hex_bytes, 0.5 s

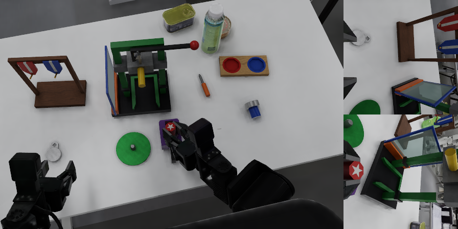R 0 834 309, -57 43 70, 80 9 59, 26. L -269 783 199, 1 65 76, 100 1 -2, 53. Camera 900, 0 92 39, 100 0 0

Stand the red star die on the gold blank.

7FC8047F87F77F67F58778008008008008008007F2
